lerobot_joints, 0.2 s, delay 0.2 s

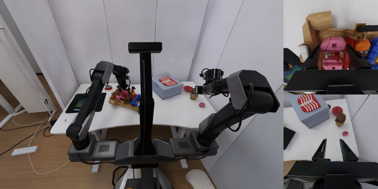R joints -11 60 -25 -2 4 -2, 249 -366 221, 76 -9 -65, -12 -99 -1, 41. L joints -21 141 -116 43 -1 8, 468 142 64, 23 -14 -96, -49 -87 1, 78. Camera -367 25 673, 79 -2 -61, -3 -100 0
{"right_j1.pos": -11.0, "right_j2.pos": 60.3, "right_j3.pos": -24.9, "right_j4.pos": -2.3, "right_j5.pos": 3.6, "right_j6.pos": -1.8, "right_grip.pos": 44, "left_j1.pos": -21.2, "left_j2.pos": 141.1, "left_j3.pos": -116.2, "left_j4.pos": 43.2, "left_j5.pos": -0.9, "left_j6.pos": 8.0, "left_grip.pos": 85}

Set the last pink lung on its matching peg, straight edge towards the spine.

{"right_j1.pos": -11.0, "right_j2.pos": 60.3, "right_j3.pos": -24.9, "right_j4.pos": -2.3, "right_j5.pos": 3.6, "right_j6.pos": -1.8, "right_grip.pos": 43, "left_j1.pos": -21.3, "left_j2.pos": 140.0, "left_j3.pos": -123.4, "left_j4.pos": 51.8, "left_j5.pos": -0.2, "left_j6.pos": 7.8, "left_grip.pos": 85}
